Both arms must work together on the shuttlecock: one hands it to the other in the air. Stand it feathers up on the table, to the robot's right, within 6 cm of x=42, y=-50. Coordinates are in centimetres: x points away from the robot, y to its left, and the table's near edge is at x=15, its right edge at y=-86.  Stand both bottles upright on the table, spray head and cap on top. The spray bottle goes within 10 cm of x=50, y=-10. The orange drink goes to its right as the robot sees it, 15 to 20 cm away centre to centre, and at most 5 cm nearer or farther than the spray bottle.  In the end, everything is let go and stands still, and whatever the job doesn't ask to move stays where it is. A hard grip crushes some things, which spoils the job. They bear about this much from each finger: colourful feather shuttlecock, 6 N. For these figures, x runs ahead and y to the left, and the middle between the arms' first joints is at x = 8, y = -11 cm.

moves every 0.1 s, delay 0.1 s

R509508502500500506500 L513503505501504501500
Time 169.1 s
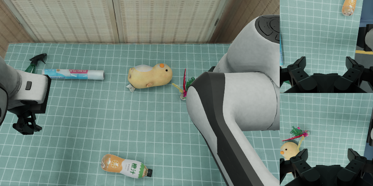C567 R554643301500600502503502400085e558559182 L427646293498600496502497400085e433558177

R519517503499500512500 L526505510502508502500
R525521505499499515500 L535508513502509503500
R520518506499499513500 L532508513502509503500
R515514505500499512500 L530507514503509502500
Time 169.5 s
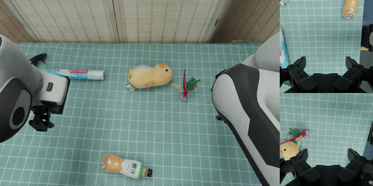C567 R563650302482598500503501400085e561557187 L439648297494600500489499401085e432557181

R516515505499499512500 L532507514503509502500
R518516505499500512500 L533507513502509502500
R518516506499499511500 L533507513502509503500
R510509504500499507500 L518504508501505502500
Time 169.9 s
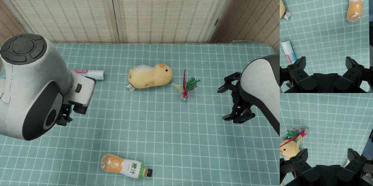C567 R569656303467594499504500400085e564555194 L451651302491600505476502403085e432555185

R510509504500500507500 L518504508501505502500
R512511504500500510500 L523505511502508502500
R520517504499499513500 L535507515503510503500
R513510504499499507500 L520506508501505502500
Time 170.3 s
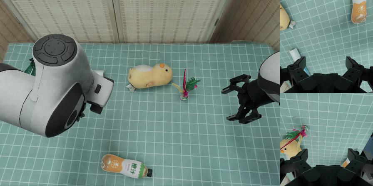C567 R575661304455589499504501400085e567553202 L461653306489599509465504407085e433553191

R509507505499499507500 L517504509501505501500
R510510504500499510500 L523504511502508502500
R522518503499500513500 L535508514503509503500
R514511504499500507500 L521506509501505502500
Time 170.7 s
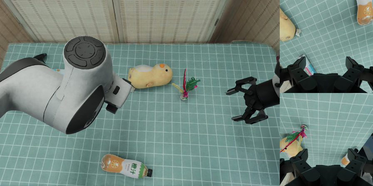C567 R580666305443582498504500400085e569552214 L471655310487598513455506411085e435552197

R509507506499499507500 L517503509501505502500
R512510504500499510500 L523503511502508502500
R522518503499499512500 L536508513503510503500
R514512504499499507500 L520507509501505502500
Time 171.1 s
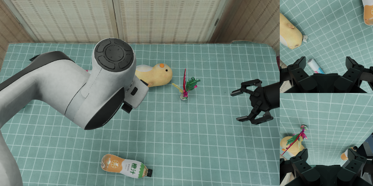C567 R586671306433574497505500400085e569553230 L482657313486597517445507417085e437551205

R509507506500499507500 L517504509501504502460
R513508504500500510500 L523503512502508502460
R522517502499500512500 L536508514503510503463
R514512504499499507500 L520507509501505502472
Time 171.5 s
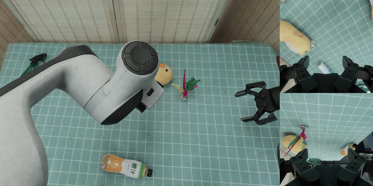C567 R592675307424565496505500400085e570558248 L492659317485596522436507424067e440551213

R510507506500499507500 L517504509501505502482
R513508505500500510500 L523503511502508502492
R523518503499500513500 L536508513503509502500
R514514503499499507500 L521507509501505502500
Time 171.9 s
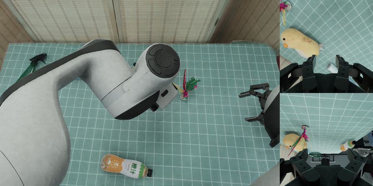C567 R598680308416554495506500400085e574567262 L502661321484595526427507432044e443552221

R507505506500499505500 L517504510501505502500
R507502505500500506500 L523503511502508503500
R515511501499500509500 L535508513503509503500
R512511501500500506500 L521507509501505502500
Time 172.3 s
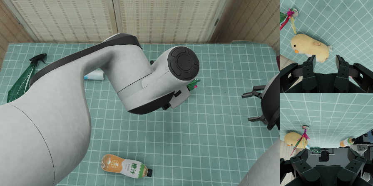C567 R602684309411545494506500400085e581575271 L513663325484594530420506440044e445554230

R503501503 L517503510501505502500
R497495503 L523502511502508502500
L536508513503509503500
R501503498 L521508509501505502500
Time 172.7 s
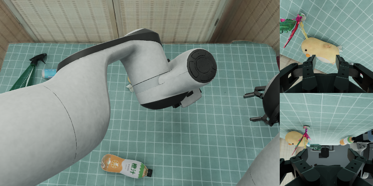C567 R604685310409542494506500400085e584580273 L523665329485593535414505450044e449557238

R501502499 L518504510502505502500
L523503511502508502500
L535508513503509503500
L520508509501505502500
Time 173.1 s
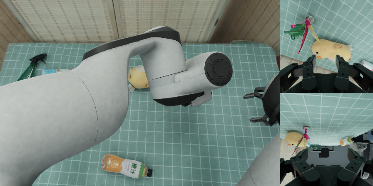C567 R604686310410542494506500400085e584580273 L535668334487591539408503461044e453562246

L516503510501504502500
L518501510502506502500
L525505510502507502500
L519508508501505502500
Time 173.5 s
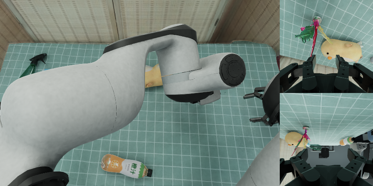C567 R604686310410542494506500400085e584580273 L544670337488590543405502470044e457566252

L510503507501503501500
L509500506501503501500
L509502503501503501500
L509503504
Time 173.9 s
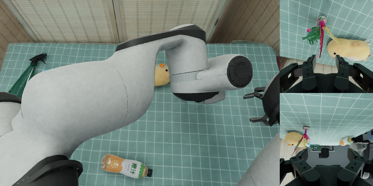C567 R604686310410542494506500400085e584580273 L547670339489589544404501474044e460569254

L506503504500502501500
L506502504
L506502504501502501500
L507502504
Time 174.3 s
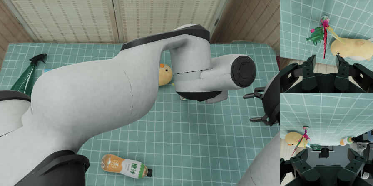C567 R604686310410542494506500400085e584580273 L551671340490589545403501477044e462571256

L505502502
L502501502
hold
hold
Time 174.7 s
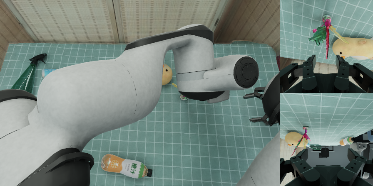C567 R604686310410542494506500400085e584580273 L552671341490588546403500477044e463572257

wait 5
L497510505505500502500
L495520510509499503500
L496529512512498503500
L496529515513498502500
L496522517510498501500
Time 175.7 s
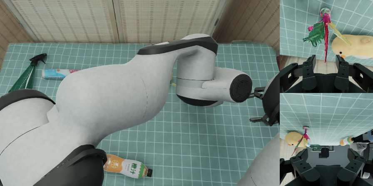C567 R604686310410542494506500400085e584580273 L549681346484579559403499475044e467576259

L497519514505499500500
L498509510
L498508508
L499509506
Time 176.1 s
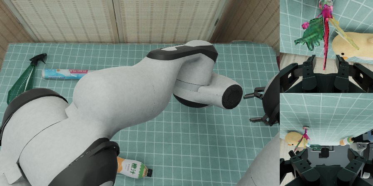C567 R604686310410542494506500400085e584580273 L548687351483576562403500474044e470580261

L498511508
L499508506
L500504505
L500504504
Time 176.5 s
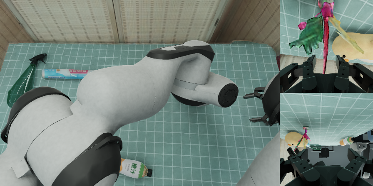C567 R604686310410542494506500400085e584580273 L548690353483576562403500474044e471583263

L499506505
L499507505
L499505505
L499505503
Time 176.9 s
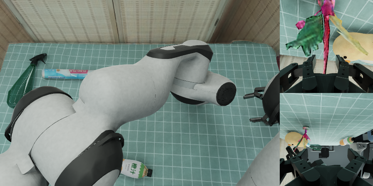C567 R604686310410542494506500400085e584580273 L547693355483576562403500474044e471584264

L500503502499500500463
L501501501500500500463
L501499500500500500467
L500500499500500500477
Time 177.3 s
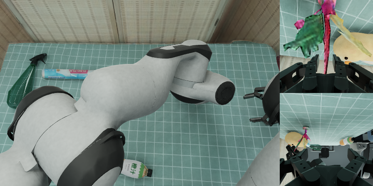C567 R604686310410542494506500400085e584580273 L547694356483576562403500474026e472585265

L499500499499500500486
hold
hold
hold
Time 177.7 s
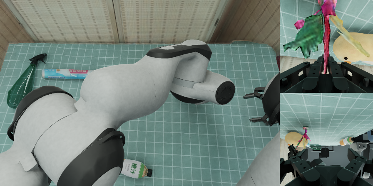C567 R604686310410542494506500400085e584580273 L547694356483577562404499474007e472585265

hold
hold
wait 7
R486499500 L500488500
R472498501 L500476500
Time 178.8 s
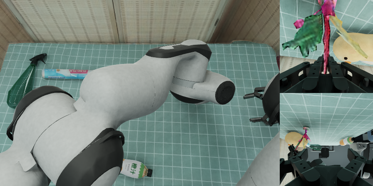C567 R604685310409542494507500400085e584579273 L547693356483577562403500474007e471584264

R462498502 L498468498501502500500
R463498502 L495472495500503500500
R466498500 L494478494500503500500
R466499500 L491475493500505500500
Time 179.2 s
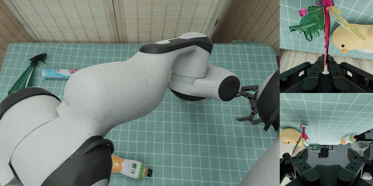C567 R589684311409542494507500400085e577573270 L546681355485577563403500477007e467577260

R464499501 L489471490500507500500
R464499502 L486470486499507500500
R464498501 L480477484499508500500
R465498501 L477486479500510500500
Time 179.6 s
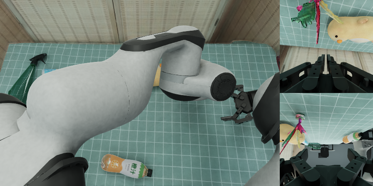C567 R574684311409542494507500400085e572568265 L542669351491577564401500487007e460568253

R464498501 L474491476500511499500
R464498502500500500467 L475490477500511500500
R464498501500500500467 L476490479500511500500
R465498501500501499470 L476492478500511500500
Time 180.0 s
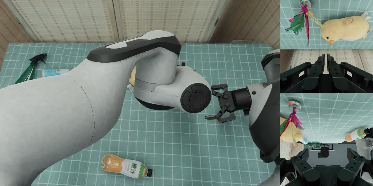C567 R559683312409541493508500400077e567563260 L531664341502577564400499503007e451559242

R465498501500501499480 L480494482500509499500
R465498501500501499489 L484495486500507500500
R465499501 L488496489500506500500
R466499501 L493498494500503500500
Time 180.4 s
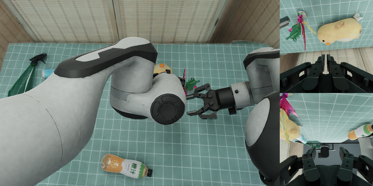C567 R545682312409542494507500400052e563560255 L524661334510577563401500516007e445555232

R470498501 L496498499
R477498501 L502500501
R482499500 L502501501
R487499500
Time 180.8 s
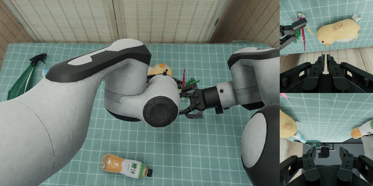C567 R533681313410542494507500400051e561558252 L522661333511577563402500518007e444554230

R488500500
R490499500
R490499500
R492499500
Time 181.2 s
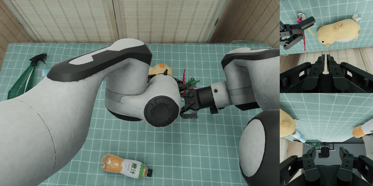C567 R529681313410542494507500400051e560558251 L522661333511577563402500518007e444554231

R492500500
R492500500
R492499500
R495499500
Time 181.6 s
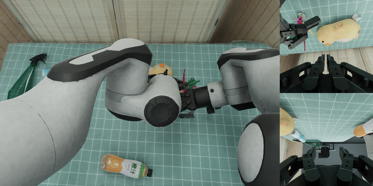C567 R525681313410542494507500400051e559557250 L522661333511577563402500518007e444554231

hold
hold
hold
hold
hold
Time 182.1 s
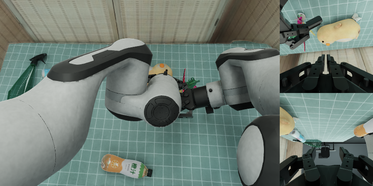C567 R525681313410542494507500400051e559557250 L522661333511577563402500518007e444554231

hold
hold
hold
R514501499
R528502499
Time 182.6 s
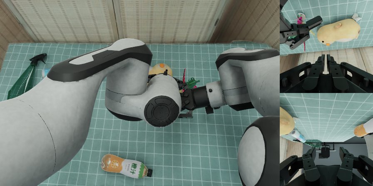C567 R525681313410543494506500400051e559557250 L522661333511577563402500518007e444554231

R539502499 L500500500500500500537
R537502499 L500500500500500500537
R533502498 L500500500500500500534
R533502498 L508503502498496500525
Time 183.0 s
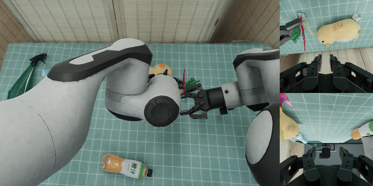C567 R540682312410543495506500400051e563559252 L522661333511577563402500518024e445554231

R536502498 L517506505497493500516
R536502499 L523508506496492500507
R535502499 L524508507495490500500
R535502499 L523508509494489500500
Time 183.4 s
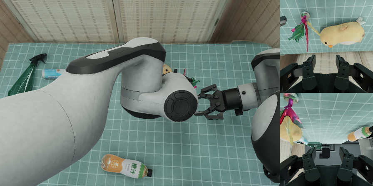C567 R554683312410543495506500400051e567561256 L529664335505580560400501507044e449557237

R536502498 L528509508494489500500
R536502498 L528510508494489500500
R535502498 L526509508494489500500
R535502498 L526507509494489500500
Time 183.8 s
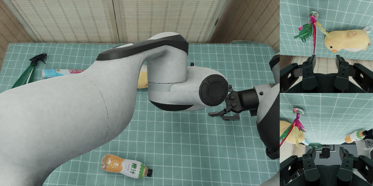C567 R569683311410543495506500400051e571565261 L540668338496584554401501490044e456563246

R535502498 L522506507495491500500
R536502498 L519506506496492500500
R536502498 L517505505496493500500
R534502498 L511502503497496500500
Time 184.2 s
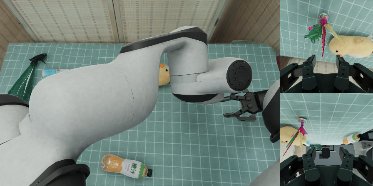C567 R584684311410543495506500400051e577570265 L549671341489588547403500477044e462569254

R530502499 L504500500
R524501499 L498498499
R519501499 L498499499
R513501498
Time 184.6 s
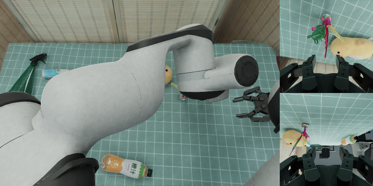C567 R596685311410543495506500400051e582574269 L550672342487588545403499474044e464572255

R511501498
R510501499
R510500499
R509500499
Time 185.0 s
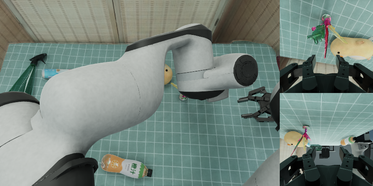C567 R601685310410543495506500400051e585577270 L550671342488588545403500474044e464572255

R508501499
R508501499
R507501498
R505500498
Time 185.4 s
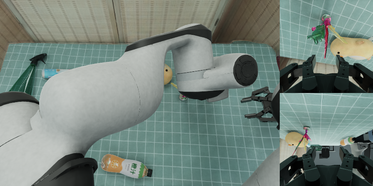C567 R603685310410543495506500400051e586578270 L550671342488588545403500474044e464571255

R502500499
hold
hold
hold
hold
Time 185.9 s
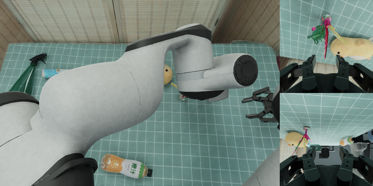C567 R604685310410542494506500400051e587578270 L550671342488589545403500474044e464571255

hold
hold
L499509505505501501500
L498519510510502502500
L498529513513502503500
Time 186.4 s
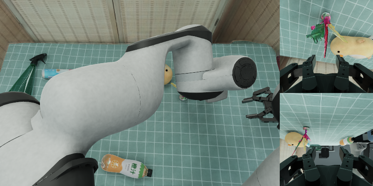C567 R604685310410542494506500400051e587578271 L550673343487586549403500475044e465572256

L498531514513502503500
L498524516510501502500
L498519515506500501500
L500509511
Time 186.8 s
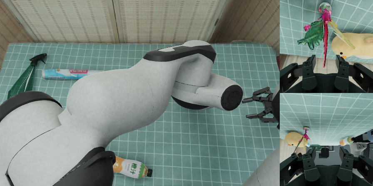C567 R604685310410542494506500400051e587578271 L548686349485577562403499477044e469577258

L501507509
L501508508
L499511510
L500509508
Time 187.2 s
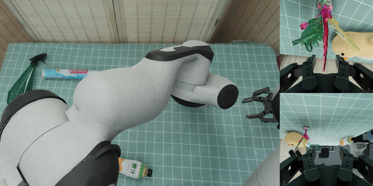C567 R604685310410542494506500400051e587578271 L547689351485577562403499477044e471579260

L501505506
L501504505
L500506506
L500507506
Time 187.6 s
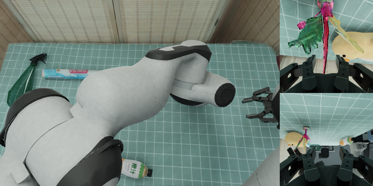C567 R604685310410542494506500400051e587578271 L547691353485577562403499477044e471581262

L501506507
L501505506
L501503504500501500463
L501501502500501500463
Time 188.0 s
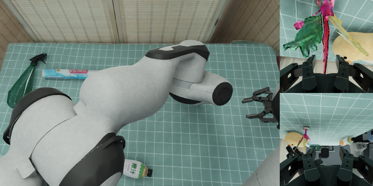C567 R604685310410542494506500400051e587578271 L547693355485577562403499477043e472583263

L501499501501500500466
L501500500501500500476
L501500500501500500486
hold
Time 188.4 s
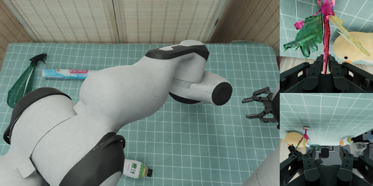C567 R604685310410542494506500400051e587578271 L547693355486577562402500478009e472583263

hold
hold
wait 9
L500496500
L500493500
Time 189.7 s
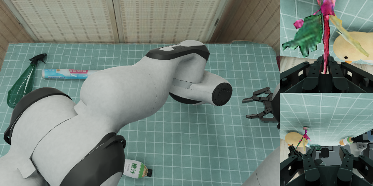C567 R604685310410542494506500400051e587578271 L547693355485576563402500478007e472583263

L500489500
L499488500
L498493499
L498498499
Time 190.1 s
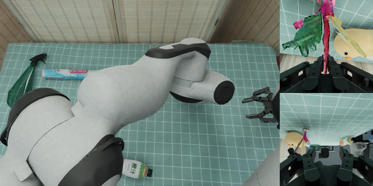C567 R604685310410542494506500400051e587578271 L547690356486576563402500478007e471582262

hold
hold
hold
hold
hold
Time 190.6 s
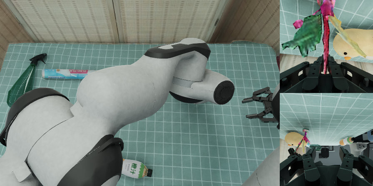C567 R604685310410542494506500400051e587578271 L547690356485576563402500478007e471582262

hold
hold
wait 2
L498491498
L496482496500502500500
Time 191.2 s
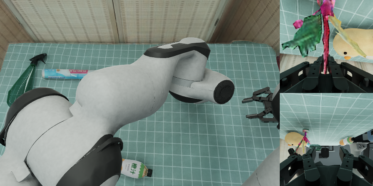C567 R604685310410542494506500400051e586578271 L547689355486577563402500478007e470581261

R486499501 L493477494500504500500
R472499501 L492481493500504500500
R462498501 L490488491499504500500
R463498502 L490489490499505500500
